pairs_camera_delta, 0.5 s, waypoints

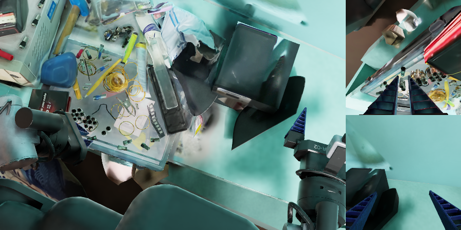R 331 7 911, 25 -85 46, 96 26 -4, 103. L -201 54 1007, 24 12 96, -47 -86 22, 20. Camera 1084, 0 -21 -98

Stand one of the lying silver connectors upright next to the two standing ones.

L: position x=+1 y=+4 z=+17 rotation rx=+1.5 ry=-1.2 rz=-0.4 grip=-1
